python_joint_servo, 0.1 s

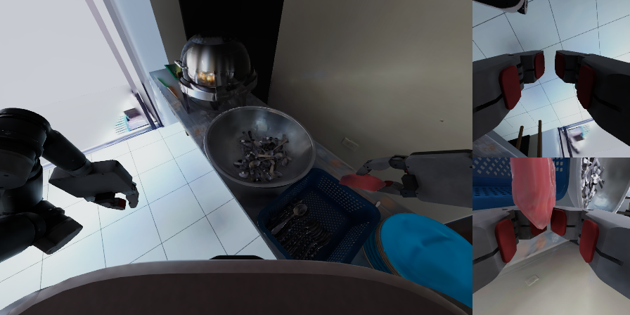R joints -126 24 -38 127 94 -71 72, 419 -471 181, 55 39 -74, 61 43 67, 7. L joints -126 -76 132 -134 -48 145 93, 330 415 110, 7 10 -99, -21 97 9, 23. Torso joints 37. Base. Head 0 50. Camera 78 0 701, 63 0 -77, 0 -100 0
right.servo_j([-2.206, 0.412, -0.656, 2.211, 1.641, -1.247, 1.259])
right.gripper.move(0.007)
left.servo_j([-2.195, -1.324, 2.299, -2.335, -0.830, 2.527, 1.624])
left.gripper.move(0.023)
torso.move(0.037)
base.move(0.000, 0.000, 0.000)
head.move(0.000, 0.879)

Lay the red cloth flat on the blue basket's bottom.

right.gripper.move(0.006)
left.gripper.move(0.033)
base.move(-0.005, 0.009, 0.000)
